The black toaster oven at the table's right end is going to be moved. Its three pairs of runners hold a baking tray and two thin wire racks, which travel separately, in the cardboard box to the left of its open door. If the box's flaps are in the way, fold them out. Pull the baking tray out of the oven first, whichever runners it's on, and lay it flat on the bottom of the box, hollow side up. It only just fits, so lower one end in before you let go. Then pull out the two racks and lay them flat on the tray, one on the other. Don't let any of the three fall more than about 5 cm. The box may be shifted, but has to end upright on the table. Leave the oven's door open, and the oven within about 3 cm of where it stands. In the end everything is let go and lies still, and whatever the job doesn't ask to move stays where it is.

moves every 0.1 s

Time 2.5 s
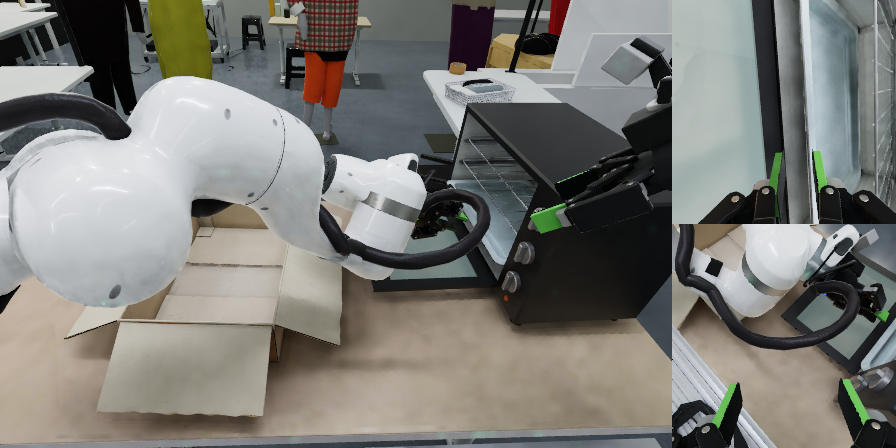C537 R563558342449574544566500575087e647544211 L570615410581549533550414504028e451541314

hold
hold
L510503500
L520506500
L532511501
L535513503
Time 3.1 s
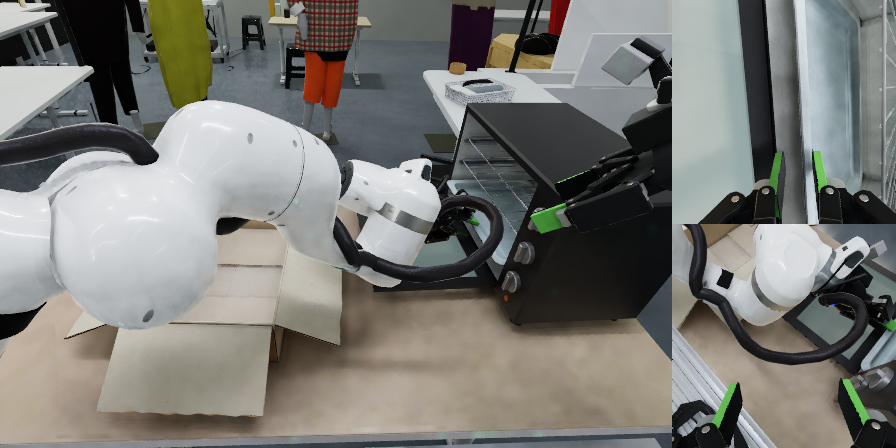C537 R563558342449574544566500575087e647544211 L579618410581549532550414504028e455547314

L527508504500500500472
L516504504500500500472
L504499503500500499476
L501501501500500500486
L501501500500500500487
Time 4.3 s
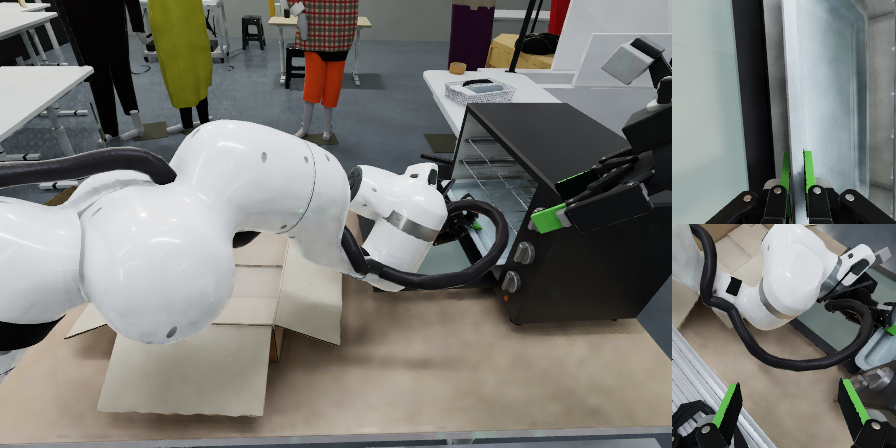C537 R563558342449574544566500575087e647544211 L578620411581549533550414505012e456549314

L455496496500500503490
L452491496500500506490
L450484495500500511490
L449482495499501514490
L449479494498501516490
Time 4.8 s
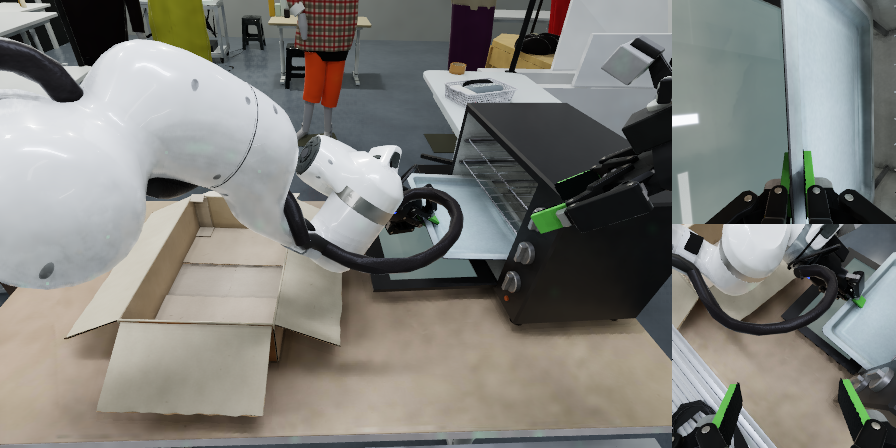C537 R563558342449574544566500575087e647544211 L553614409572562533564423505012e444530309

L449477494498500516490
L450476494498500514490
L450477494498500512490
L447481493499500509490
L445482491500500506490
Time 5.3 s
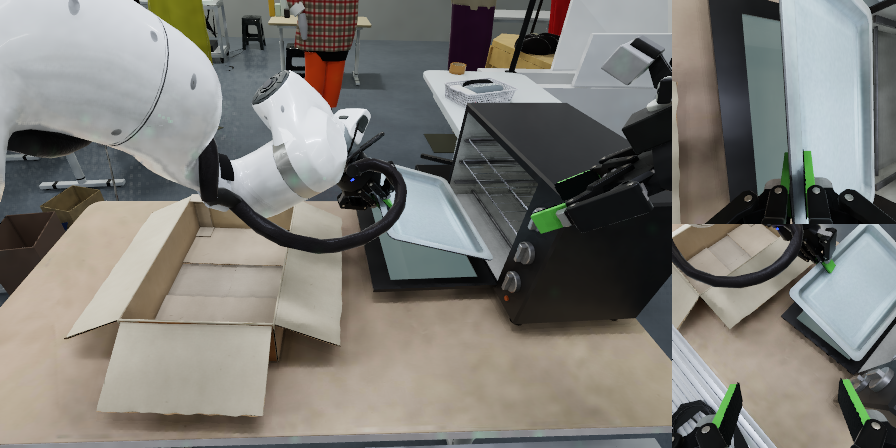C537 R563558342449574544566500575087e647544211 L527602407557576531579439507012e432514296

L443482485500501503490
L440483483499502502490
L438482481499502502490
L439482479500502502490
L439483478500502502490
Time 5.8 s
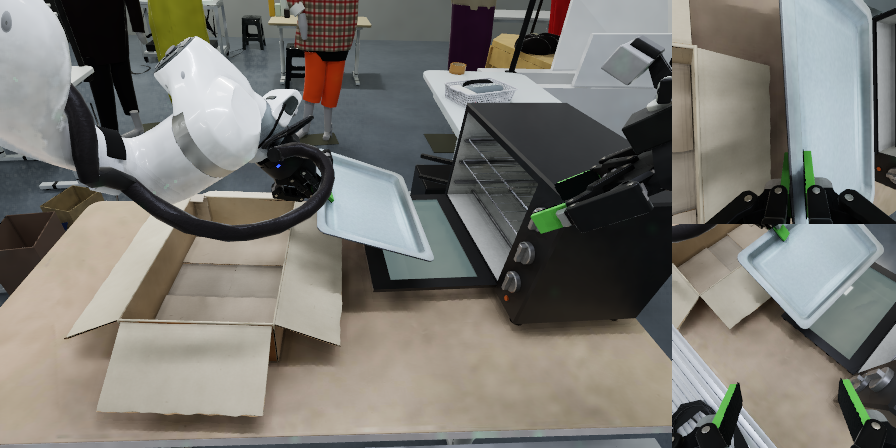C537 R563558342449574544566500575087e647544211 L496594397554579530581442505012e414504281

L438483478500503501490
L437486479500503502490
L438488479500502502490
L438494478500502504490
L438496478500502504490
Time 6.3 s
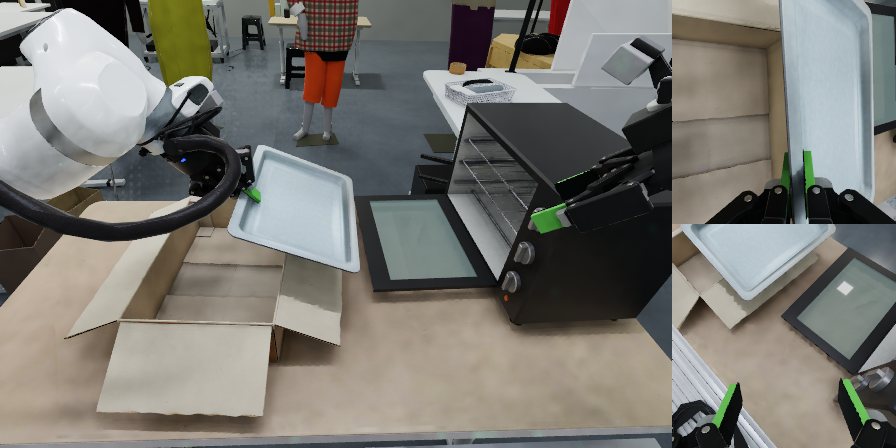C537 R563558342449574544566500575087e647544211 L463588387552581528584446502012e396501262

L437497478500502505490
L438497478500503504490
L444498480500502504490
L449498482500502504490
L467498487500502503490
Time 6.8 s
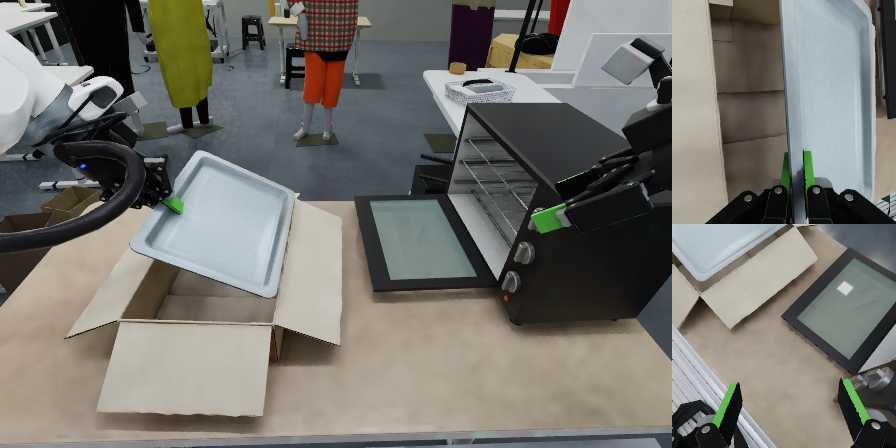C537 R563558342449574544566500575087e647544211 L434587376546585526588453500012e388504246

L479498491
L493500497
L498500498
L501499498
L501499499
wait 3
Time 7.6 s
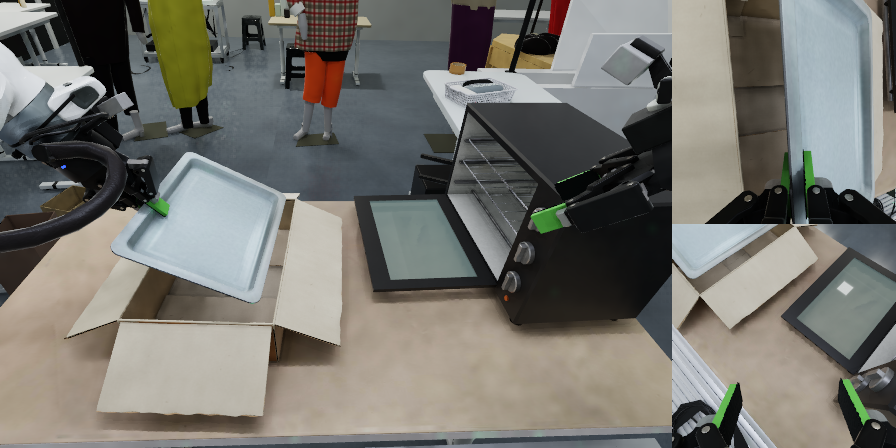C537 R563558342449574544566500575087e647544211 L430587375546585525588453499012e387505244

hold
hold
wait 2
L501508500500500501490
L503516499
L505534500501499503490
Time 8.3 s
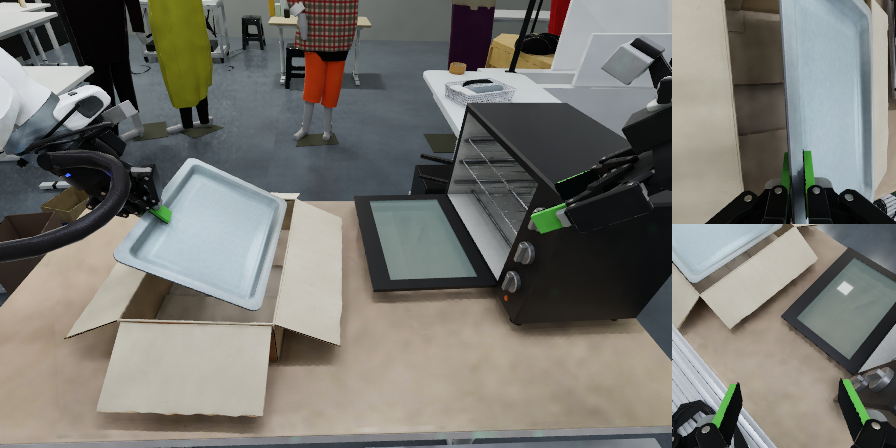C537 R563558342449574544566500575087e647544211 L431592374545586525589454499012e388504245

L507546502502499504490
L508549502502499503490
L507542502502499502490
L502528502502499505490
L500522501501500508490
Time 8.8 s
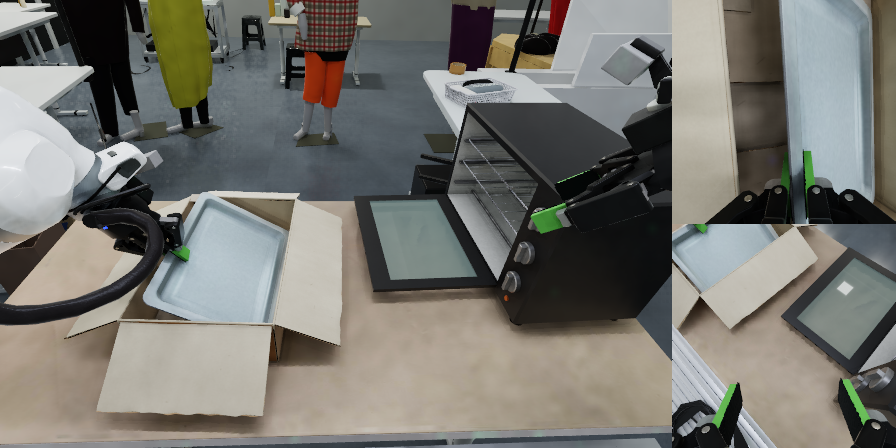C537 R563558342449574544566500575087e647544211 L434612374538588528592461499012e391502255

L499513502500500509490
L497511500500500509490
L498508499500499506490
L500505499
L499504499
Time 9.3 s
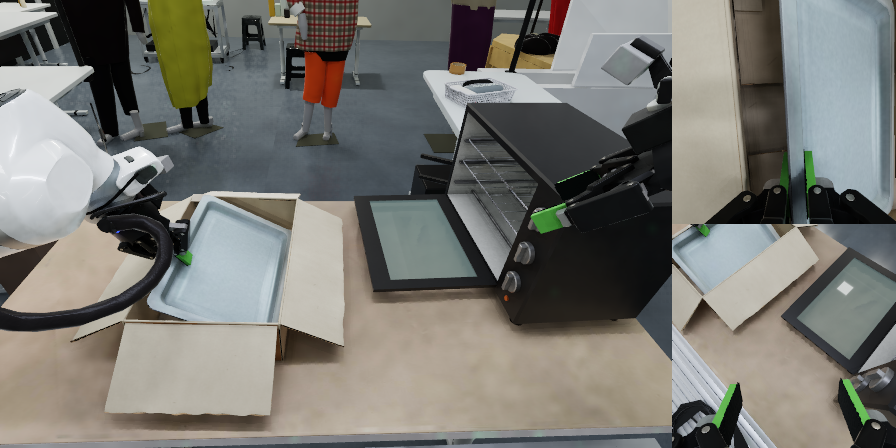C537 R563558342449574544566500575087e647544211 L434614375530591529595469499013e394502256

L499503500
L499503500
L499503500
L499503500
L499502500
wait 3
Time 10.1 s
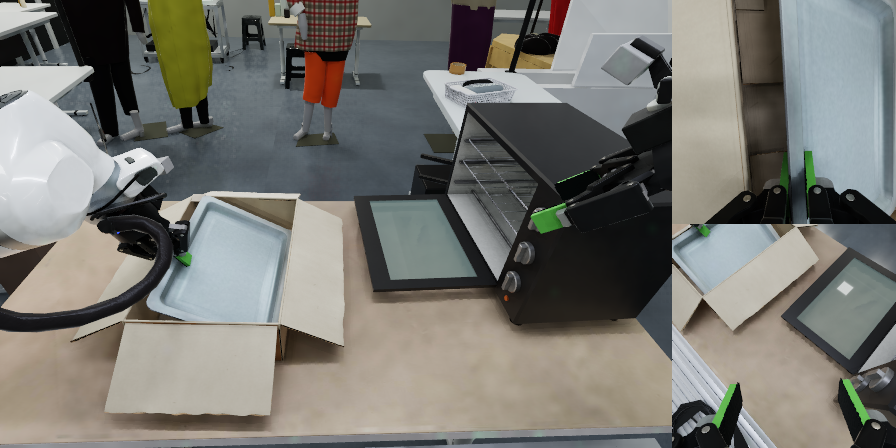C537 R563558342449574544566500575087e647544211 L433615375529591528595469499013e394502256

L500500500500500500514
L500500500500500500512
L500499500500500500512
L500496501
L498491500
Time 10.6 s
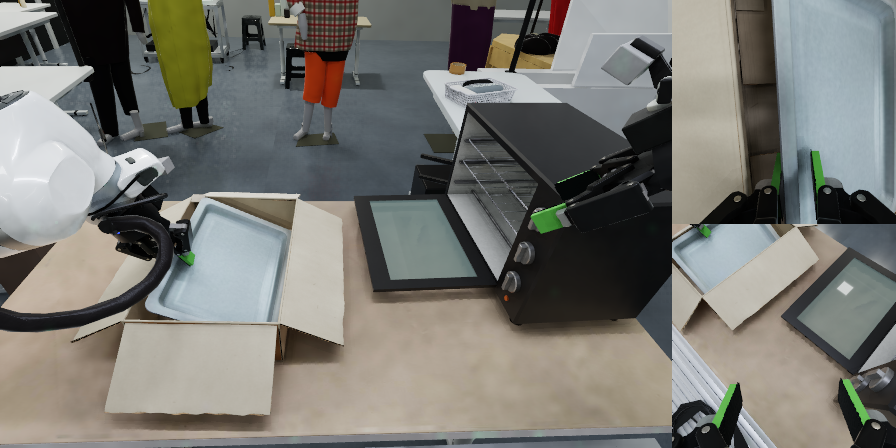C537 R563558342449574544566500575087e647544211 L433615375529591528595470499025e394502256

L496488499
L498478500499500499500
L501472502499500498500
L519470506500500494500
L535473508500500492500
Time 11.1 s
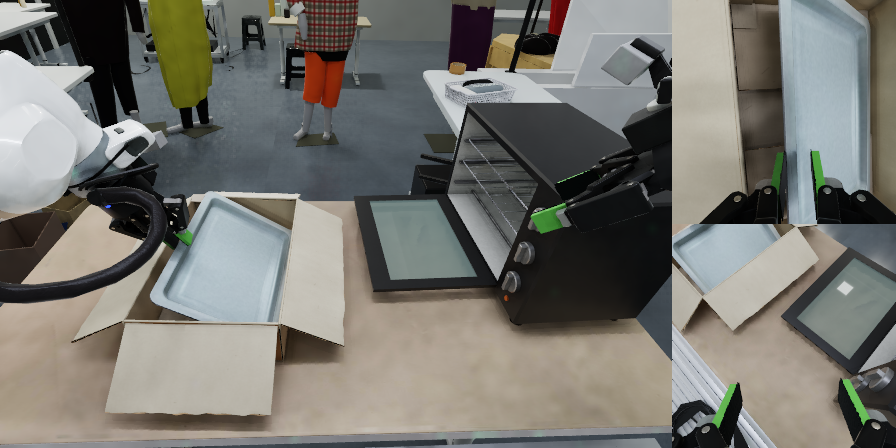C537 R563558342449574544566500575087e647544211 L437603376534590529593464500025e393502252

L558480512499500488500
L568484515498499487500
L571487518499499486500
L570487518500499486500
L569485517500499485500
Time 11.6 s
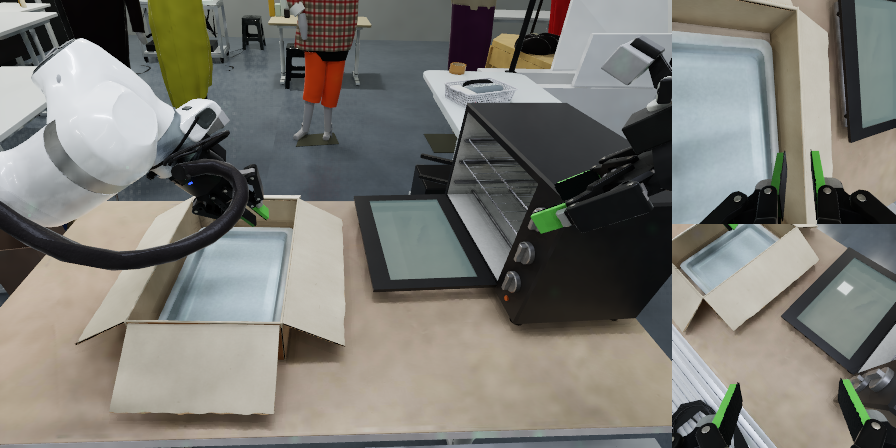C537 R563558342449574544566500575087e647544211 L472594384554579528582443502025e399501265

L569486517500499486500
L570487518500499486500
L570488518500499485500
L571490518501499483505
L571493519501499482505
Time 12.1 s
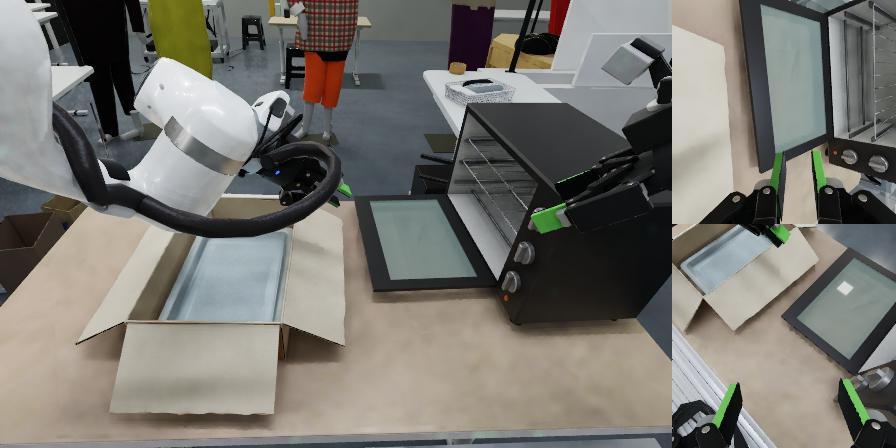C537 R563558342449574544566500575087e647544211 L509588393573562529564423504028e415504281

L570497519501499482500
L570497519502499481500
L570496519502499480500
L570497518502498480500
L570497520502498481500
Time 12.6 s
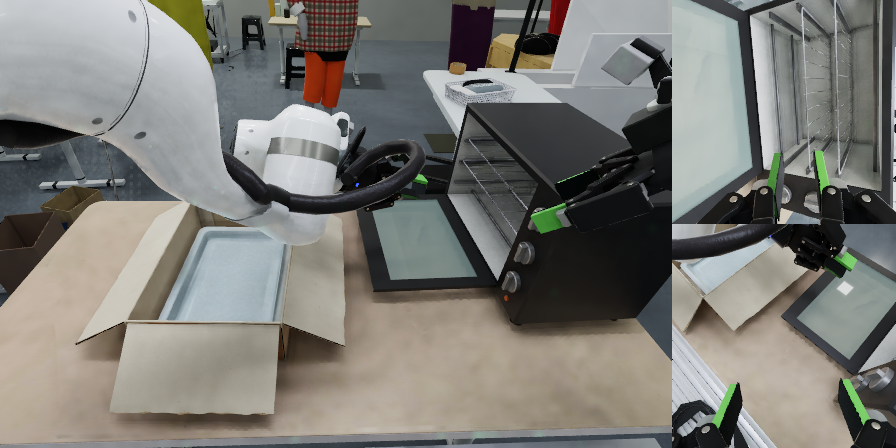C537 R563558342449574544566500575087e647544211 L546588402589533532534406503030e434515296

L570497520502498481500
L564497518502499483500
L556498517502498485500
L539496512501498489500
L526496508501499493500
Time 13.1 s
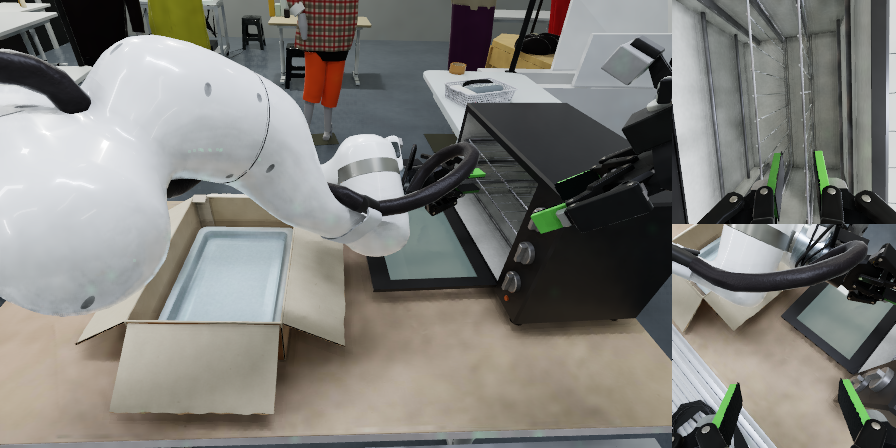C537 R563558342449574544566500575087e647544211 L574588409594509534509400501030e449532308

L509497504501500497500
L502497503
L499498501
L500498500
hold
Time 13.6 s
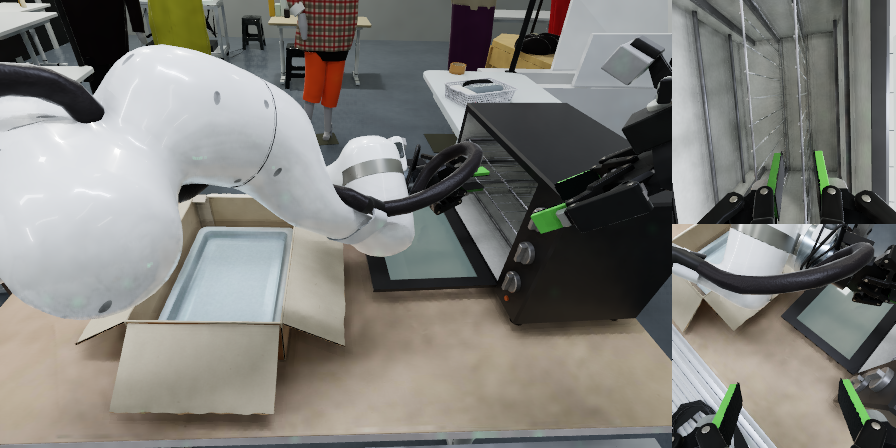C537 R563558342449574544566500575087e647544211 L575587410594507534507400501030e450534309

hold
hold
hold
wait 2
L510500501
L521500501
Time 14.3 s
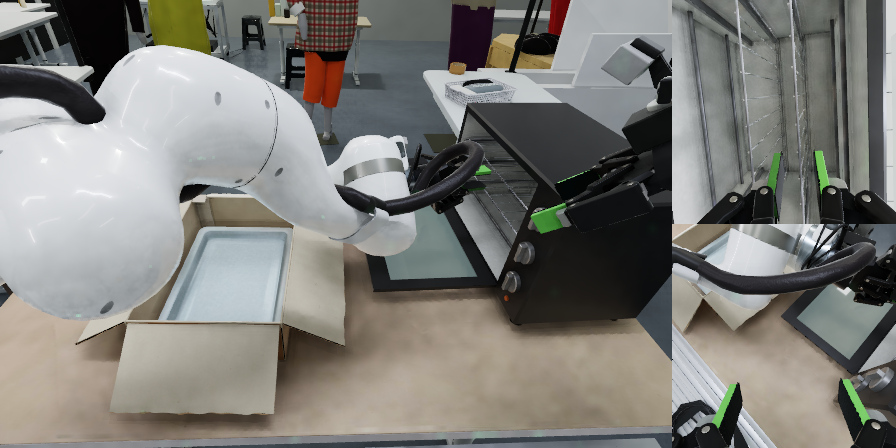C537 R563558342449574544566500575087e647544211 L576587410594507534507400500030e450534309

L533502502
L537504503
L527502504499499501470
L515501504500499500470
L504499502500500500474
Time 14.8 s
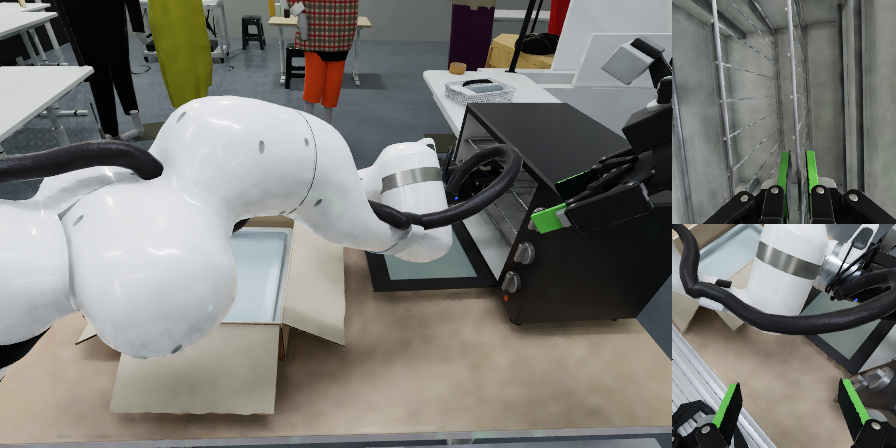C537 R563558342449574544566500575087e647544211 L590587411594507534507400500012e458546311

L501499501500500500484
L501501501500500500493
L501501500500500500495
L501501500500500500495
hold
L496500500
L490499500500500501496
L476497499500500502496
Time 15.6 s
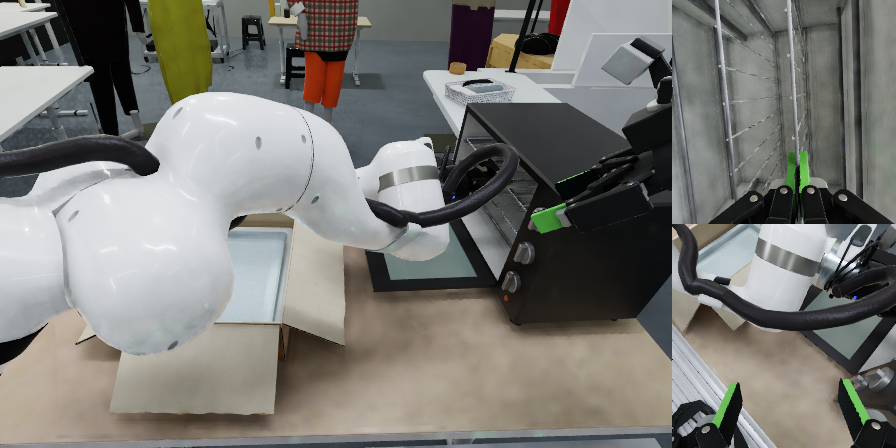C537 R563558342449574544566500575087e647544211 L587587412594507535508400501005e456544310

L466495497500500503496
L456494495500501503496
L451494494499501503496
L447493494499501503496
L446492494500501504496
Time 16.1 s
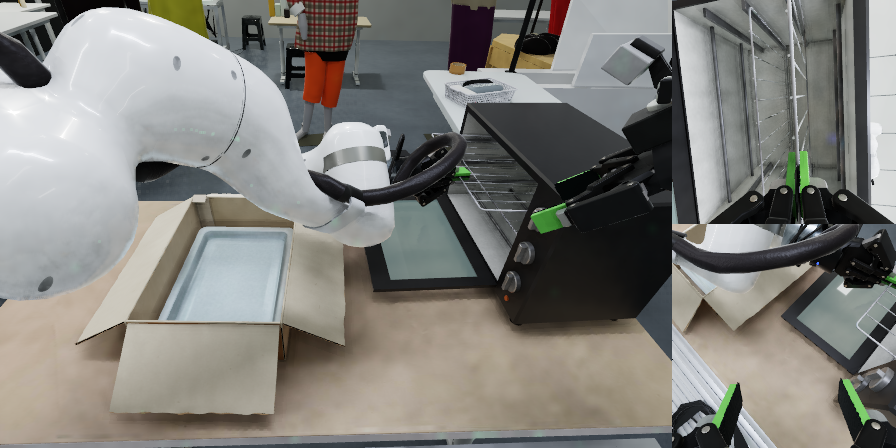C537 R563558342449574544566500575087e647544211 L564584410593513535514401501005e443526305

L446492493500501504496
L447492494499501504496
L447491494499501504496
L447488494499501504496
L448485493499501505496
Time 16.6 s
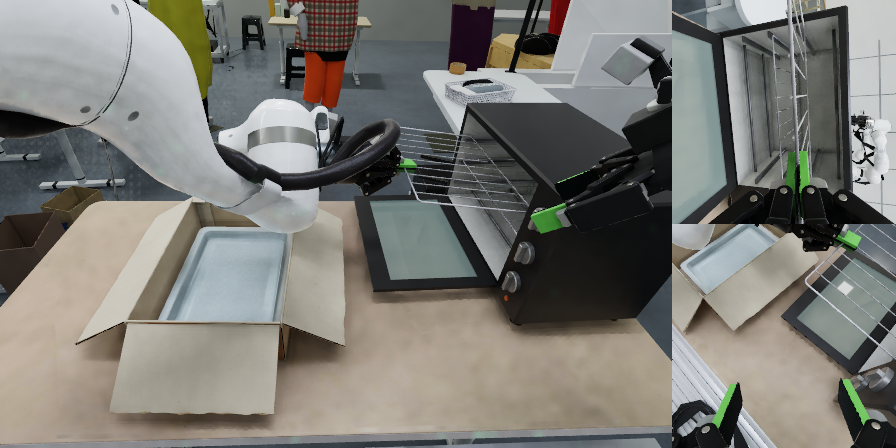C537 R563558342449574544566500575087e647544211 L536579408592521534522402502005e428513296

L449482493499501507496
L449482490499501510496
L447487487499500512496
L443495482499501514496
L439500479499502514496
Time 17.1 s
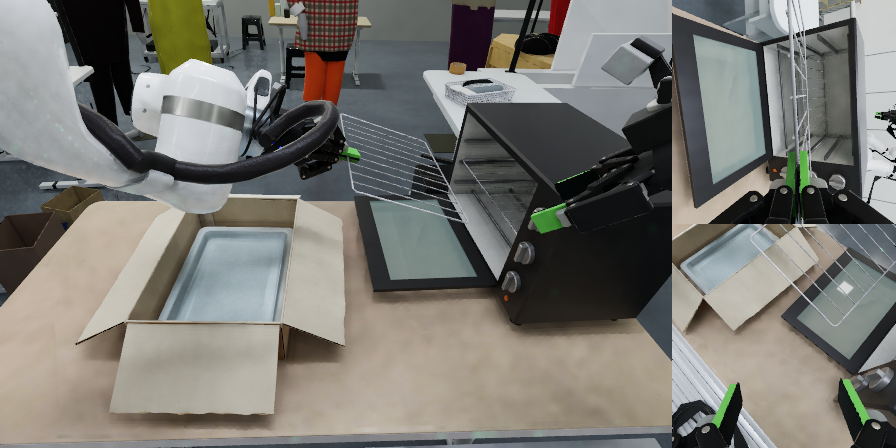C537 R563558342449574544566500575087e647544211 L511573402587537534539408502005e414504283

L437505477498502514496
L437504476498501514496
L438504476498502513496
L438504476499502511496
L437505476499502507496
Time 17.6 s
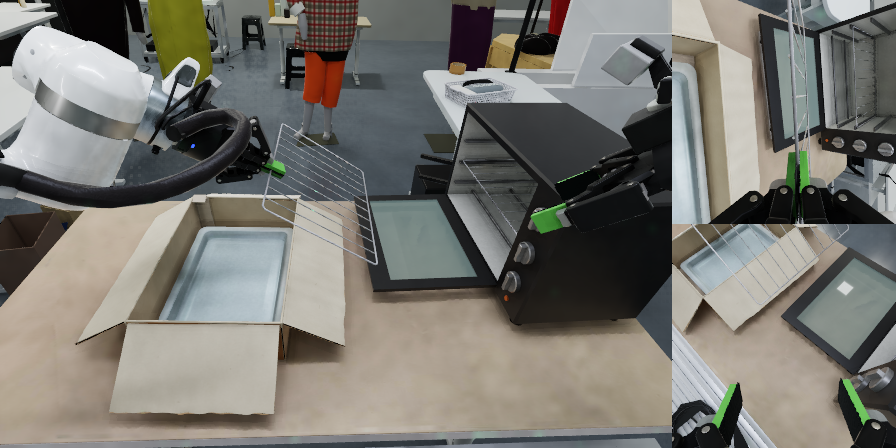C537 R563558342449574544566500575087e647544211 L479575391576558530560420502005e400501265

L438504476499501504496
L438503476499502502496
L438504477
L445504479499502501496
L451503480
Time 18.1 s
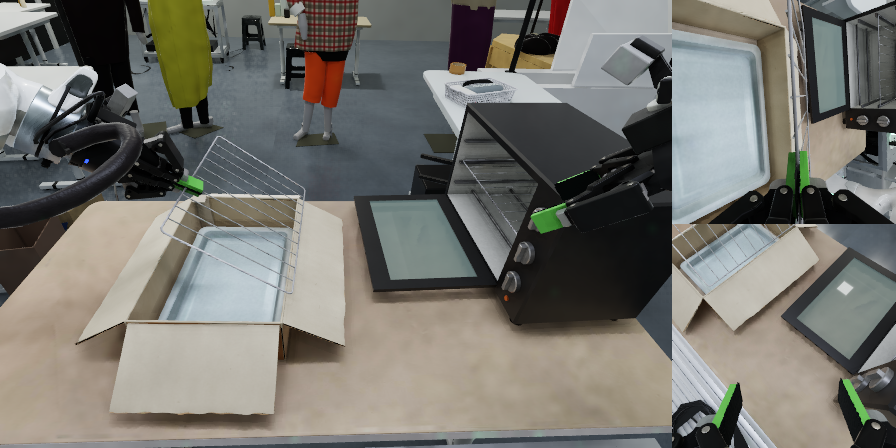C537 R563558342449574544566500575087e647544211 L444577378574562528564423501005e390504247

L468501487
L479501491500501501496
L494501496
L498500498
hold
